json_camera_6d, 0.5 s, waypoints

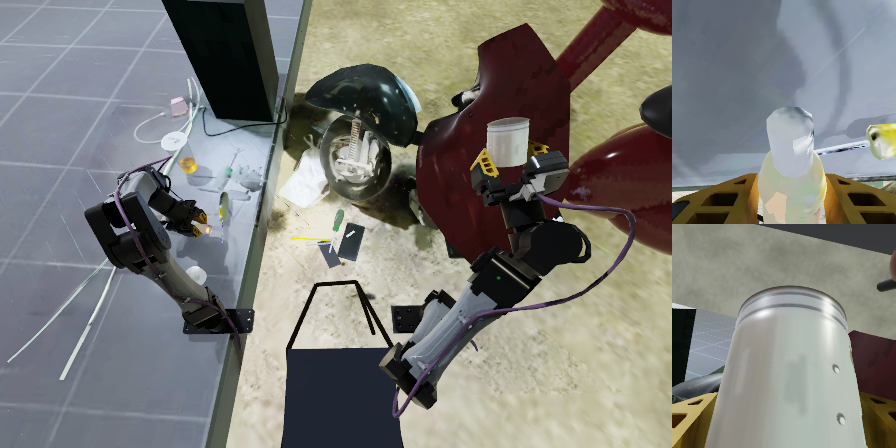R 293 -126 487, -16 -97 16, 97 -18 -16, 60. L -440 13 915, 32 49 81, 19 -87 45, 28. Camera 896, 1 -46 -89
{"right": {"position": [0.293, -0.126, 0.487], "rotation": [-0.186, -0.135, -0.973, 0.970, -0.182, -0.161], "gripper": 0.060}, "left": {"position": [-0.440, 0.013, 0.915], "rotation": [-0.929, -0.011, 0.371, 0.190, -0.873, 0.449], "gripper": 0.028}}

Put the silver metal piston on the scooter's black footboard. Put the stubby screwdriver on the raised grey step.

{"right": {"position": [0.345, -0.124, 0.429], "rotation": [-0.209, -0.029, -0.978, 0.975, 0.068, -0.210], "gripper": 0.019}, "left": {"position": [-0.447, 0.044, 0.945], "rotation": [-0.921, -0.036, 0.387, 0.227, -0.858, 0.461], "gripper": 0.000}}
